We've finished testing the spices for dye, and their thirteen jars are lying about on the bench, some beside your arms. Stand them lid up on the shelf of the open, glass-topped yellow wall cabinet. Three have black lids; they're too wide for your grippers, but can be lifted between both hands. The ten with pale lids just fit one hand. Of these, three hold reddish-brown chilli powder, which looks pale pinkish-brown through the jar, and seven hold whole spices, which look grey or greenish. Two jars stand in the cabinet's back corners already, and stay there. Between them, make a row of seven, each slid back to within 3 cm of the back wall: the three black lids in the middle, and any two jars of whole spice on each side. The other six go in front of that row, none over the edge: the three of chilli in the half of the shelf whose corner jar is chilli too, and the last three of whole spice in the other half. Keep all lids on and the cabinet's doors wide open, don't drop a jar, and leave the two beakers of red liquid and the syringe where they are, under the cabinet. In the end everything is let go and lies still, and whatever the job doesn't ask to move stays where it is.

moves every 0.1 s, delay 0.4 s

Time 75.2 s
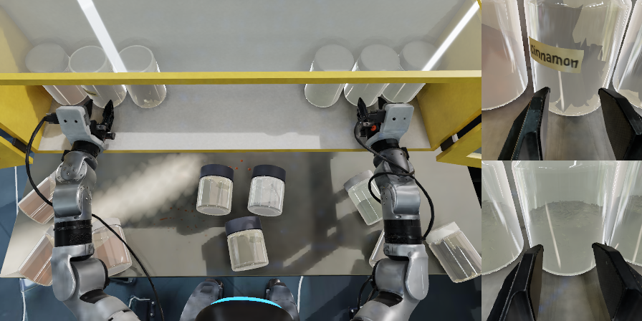C566 R571643351495508600600503504036e570644259 L425643351505509600600498495037e430645259

R495498501
R497499501
hold
hold
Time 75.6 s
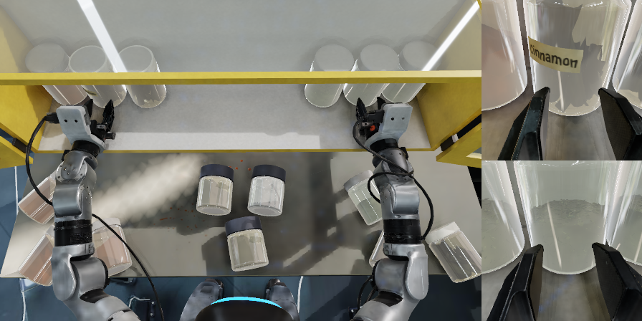C566 R570643351495509599600502505036e570644259 L425643351505509600600498495037e430645259

hold
hold
R501500488500500501482 L500500490500500499512
R503500476500500501481 L500500480500500499512
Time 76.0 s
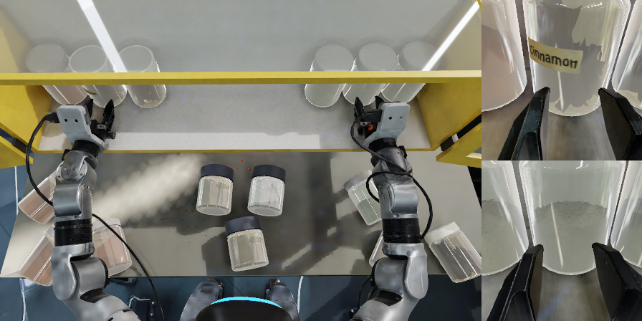C566 R569642352494508599600501506036e571644259 L425643351505509600600498495037e430645258

R495494468500493499489 L508494473500503501507
R489488469499488497500 L515488472499507502500
R483489473497483494500 L525489476497512505500
R478493475496481493500 L532488480496515506500
R478498477495481492500 L536492483494516507500
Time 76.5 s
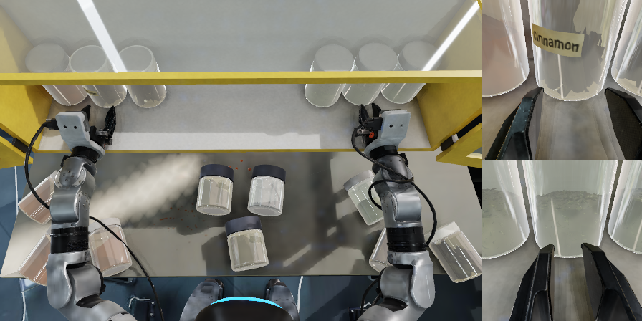C566 R569644345492510599600500508018e574644254 L425644345506510599600498495048e427645254

R478501477494480492500 L535496482493516507500
R477505477494480492500 L535500481493516507500
R477506477494480491500 L535501481493516507500
R477507476494481491500 L535503480492517507500
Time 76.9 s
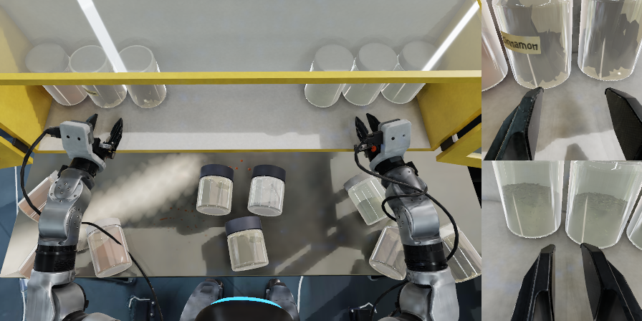C566 R563640338475514596596493527018e579641248 L433641339518515597598504481048e423642248

R478508475494481491500 L534505479492516507500
R477511474494481491500 L534508477492516507500
R478512474494481491500 L534510476492516507500
R478514474494481491500 L533512476492516507500
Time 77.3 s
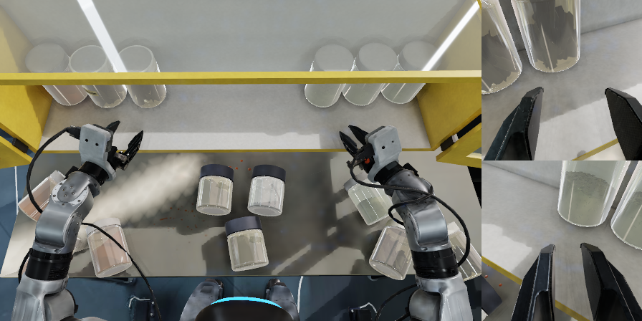C566 R553641330453524585585487551018e580638246 L446641332536525590591510461048e422637245

R480516475494482491500 L532514475492516507500
R488512483496489493500 L520511483495510505500
R489512483496489493500 L519512483495510504500
R487514481495487493500 L521514480494511505500
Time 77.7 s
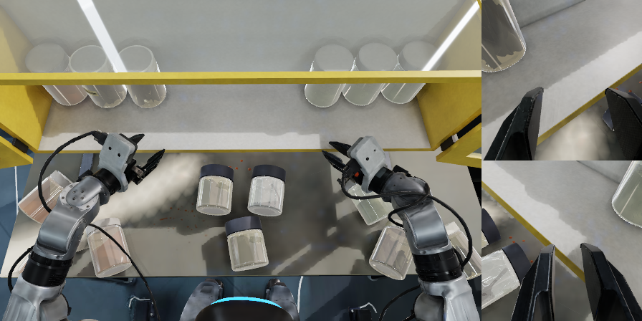C566 R543645321436535569568483572018e581635245 L458643323551536578580514442048e422634244

R489513484495489495500 L517514483494509504500
R489516484495489495500 L516516482494510505500e500504501
R486518481495487494500 L518519479494511505500
R488515484496489494500 L516516482495509505500
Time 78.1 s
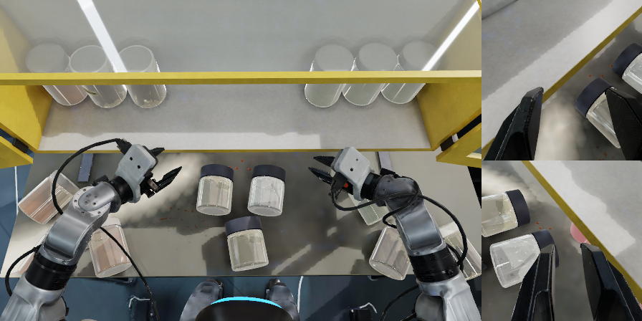C566 R535649313428546551549482585018e580634245 L469648315561546565567514427048e422633244

R488516483496488494500 L515517481495509505500
R487519482495487494500 L516522479494510505500
R489518484495488495500 L515521481494510504500
R489518484496488495500 L515522481494510504500
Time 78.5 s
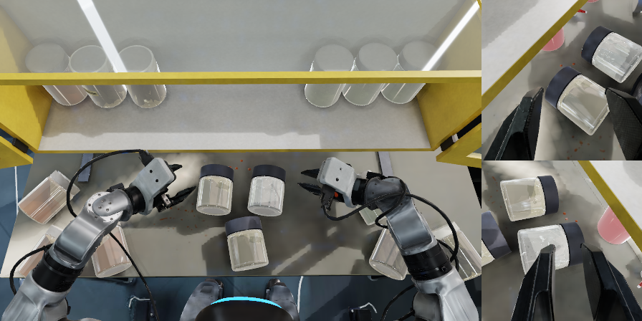C566 R530654308424553539536484592018e580635246 L475652308566552554557512418048e422633245

R489520482495488494500 L515525478494510505500
R489518483496488494500 L514523479494509504500
R490518484496488494500 L513523479495509504500
R491519484495489495500 L511523480494509504500
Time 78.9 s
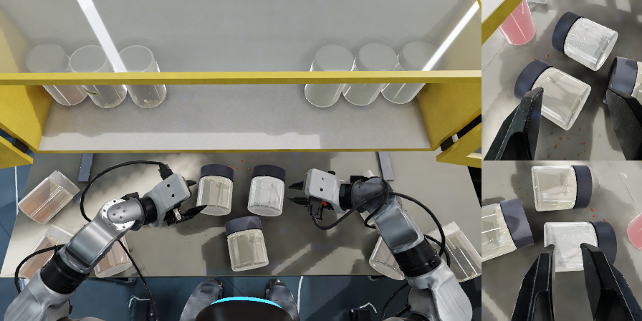C566 R525660302423560524520487597018e579636249 L481658301570559542545510411048e422634246

R491518485496490495500 L510521481495509504500
R494512489497493497500 L507516487496506503500
R495510491497494497500 L505513489497504502500
R495510491497494498500 L504512490497503502500
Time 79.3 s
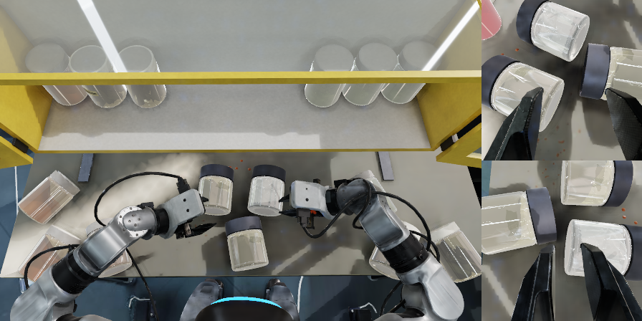C566 R521666295425566508503491600018e577637251 L486666293571564529533506406048e423636247

R495510491498494498500 L504511491497503502500
R497508493498496498500 L503510492497502501500
R497506494498497498500 L502508494498502501500
R497506495498497499500 L502507495
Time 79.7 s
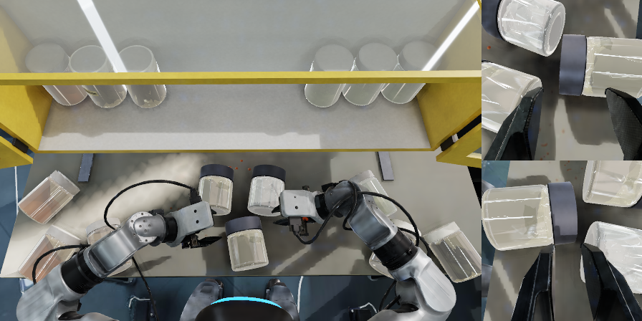C566 R518670291428569498492495600018e576638253 L489670287571567520524503403048e423638248

R497506495498497499500 L502508495498502501500
R497506495498497499500 L502508494
R498505496 L500507496498501501500
R500503498 L500504498
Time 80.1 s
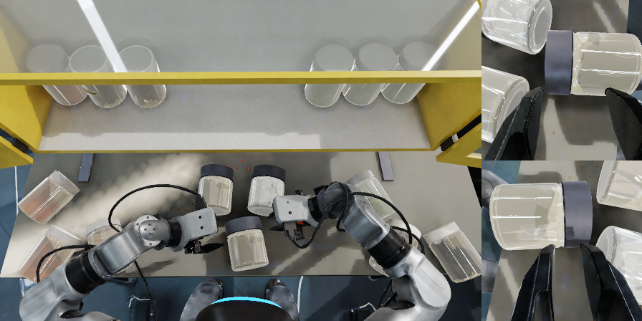C566 R516673288430571492486497599018e575639255 L491673284571569516520502402048e424639249

L499504500
L499503501
L499502501
L499502501
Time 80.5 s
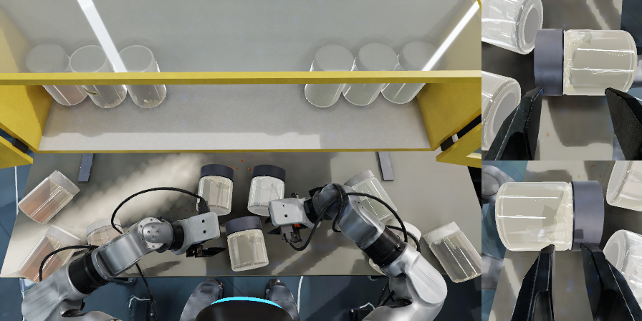C566 R515675287432572488482499598018e574640255 L492674282571570513517501402048e424640249

L499502501
L499501501
hold
hold
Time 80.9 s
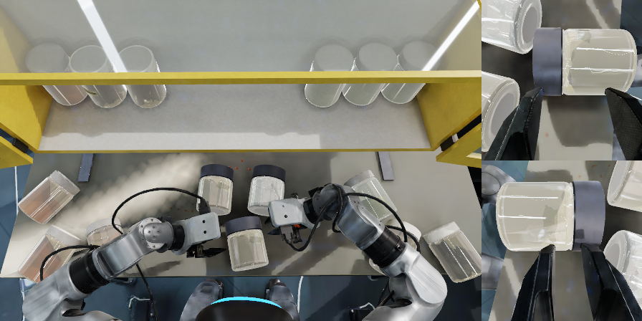C566 R515675287432572488482499598018e574640255 L492675282571570512517500401048e424640250

hold
hold
hold
R500512497500500499500 L500512499
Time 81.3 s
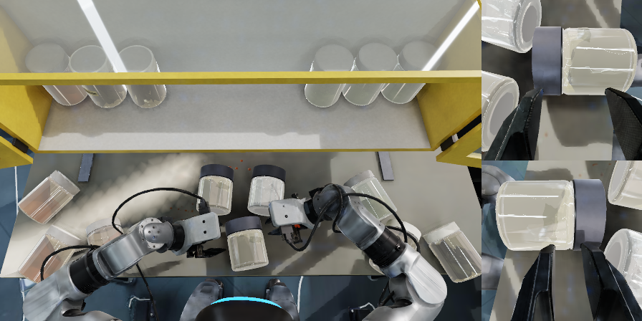C566 R515675287431572488482499598018e574640255 L492675282570570512517500401048e424641249

R501524494 L501524498500499501500
R501532493 L502530497
R500533493 L502531497
R499528495 L502527497
R500525496 L502524496
R499517497 L502515497
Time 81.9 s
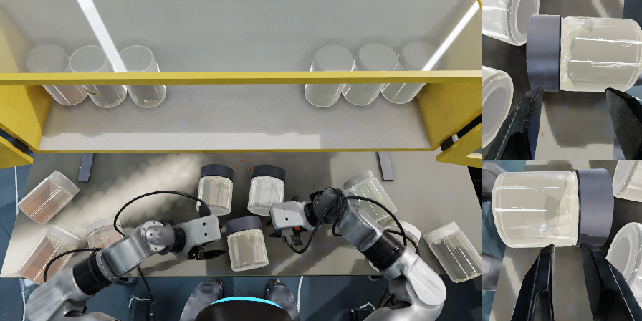C566 R516680286432572488483500599018e575642254 L491680281570570512518499402048e424643249

R499511497 L502508498
R494505497 L507502500
R489503495 L512501500
R485502494 L516500501
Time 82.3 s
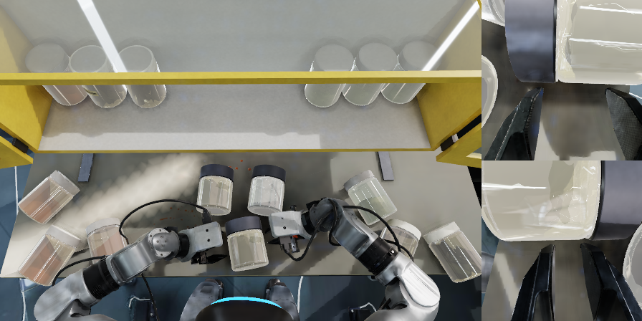C566 R516689284432572488483500598018e574647253 L491690281569571513520499402048e425648247

R483501494 L516501501
R483499493499497501500 L514498500
R486497493499496502500 L513496498500503497500
R486491491499495504500 L512489496500503496500
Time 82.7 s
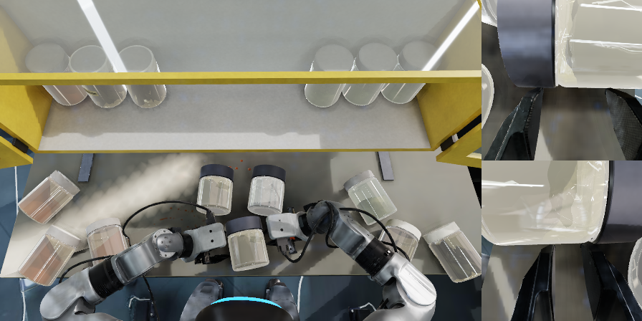C566 R515691284433573490484500599018e574648253 L494691281568572514520500402048e426650249

R486487491500495504500 L511484497501503496500
R485476491501495505500 L510473496502504495500
R483467492502495505500 L510464498505504494500
R481458494505495506500 L509455501508505495500
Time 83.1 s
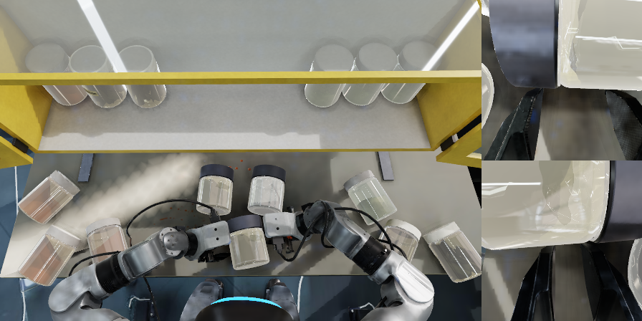C566 R515692285435576491487501599018e573647254 L494693282565574514522500402048e427651251

R481455496507496506500 L507451502511505496500
R480449504513496507500 L506446511517506497500
R480448512517496507500 L505444518521506497500
R481448519521496507500e494490509 L506445525523506498500
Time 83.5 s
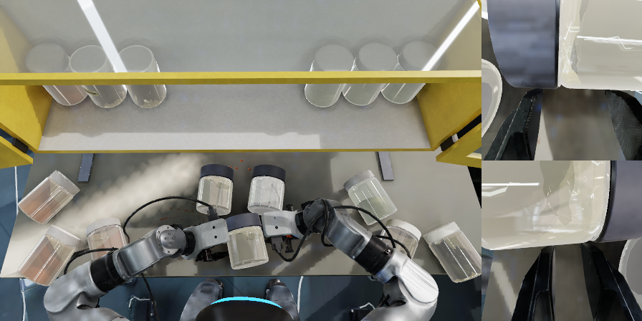C566 R513686285435576493487498599018e574644255 L493687282565575515522501402048e427648251

R482450521523496507500 L506447527525506498500
R483452525525496506500 L507449530526507498500
R483452525526495506500 L508450531527507499500
R483453526526495506500 L508451530527507499500
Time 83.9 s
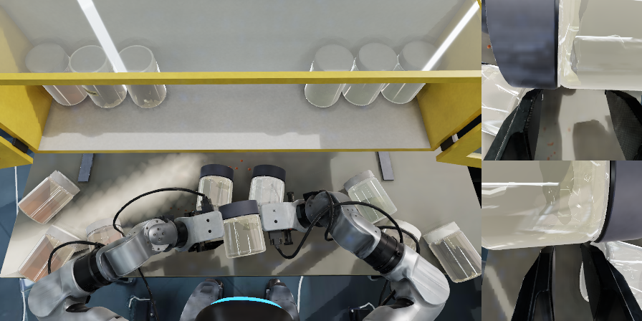C566 R511671290434575506488482598018e574638256 L491672288563573527520518404048e425640252

R483454525526495506500 L508453529527507500500
R483455524526495505500 L508454528527507500500
R483456523526494505500 L508454527527507501500
R484457522527494505500 L507456526527507502500
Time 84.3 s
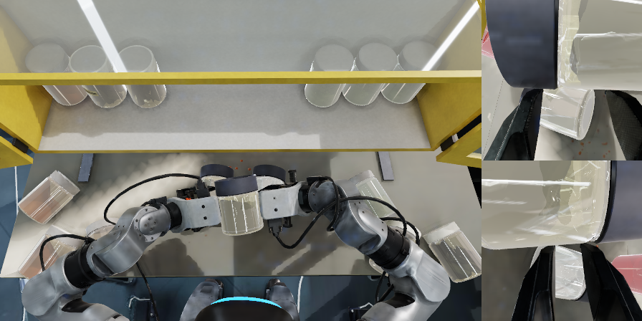C566 R510656301433570526490457590018e573635258 L489657299563565544517543411048e426635254

R484459522527494505500 L507457525527507503500
R484460521527495505500 L508459524527507503500
R484461521527495505500 L508461523527507503500
R485465520527495505500 L509465522527507504500
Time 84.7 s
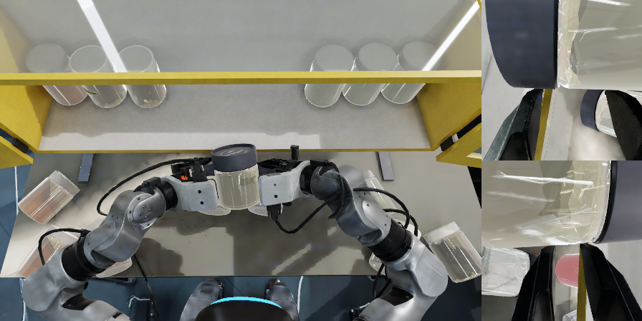C566 R509643311432558545491433574018e571632260 L488644311562551559515567427048e427633256

R485466520527495505500 L509467522527507505500
R486471520527495504500 L510472523527507505500
R486475521528496504500 L510476524527507506500
R486486520526496504500 L511485523525507506500
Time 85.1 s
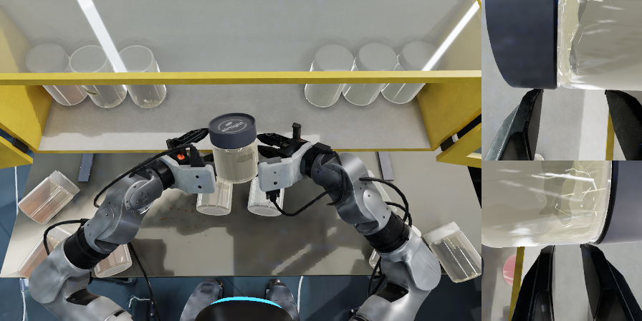C566 R508632323431539560494413549018e568632263 L488632323562533571510587451048e429634259

R487494518522496504500 L511493519522506506500
R488499514518496503500 L512498514518506505500
R487497504512495501500 L513496505512507503500
R488500499508495501500 L513500500508507502500
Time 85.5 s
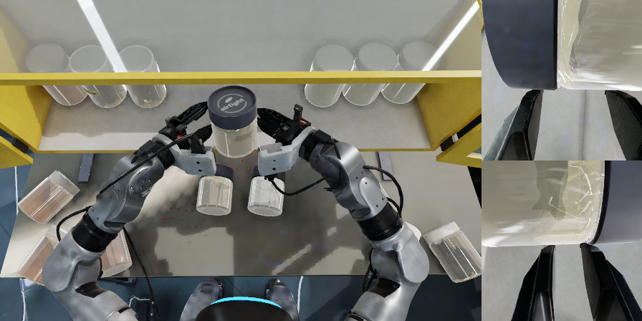C566 R508625332430521569496403526017e566634265 L488626332562516577506597475048e431636262

R487501497507495501500 L514501498506507501500
R486502497506495502500 L514503498505506501500
R486502496505495501500 L514502497505506501500
R486501496505495501500 L514502496504506501500
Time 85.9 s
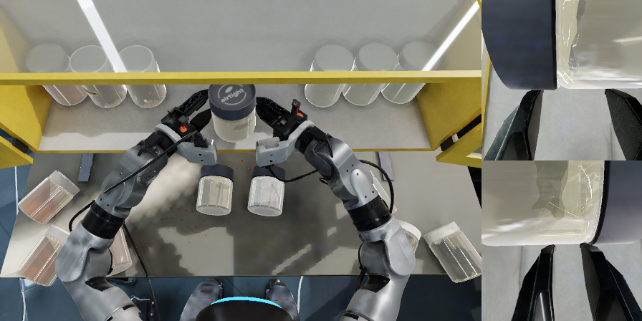C566 R508627338430508571498400509017e563637267 L487627339563506578501600492048e434638265

R486501496505495501500 L515501496504506501500
R486501496505495501500 L514501497504506500500
R486499495504494501500 L515500496504506500500
R486496493503494501500 L514498494503506500500
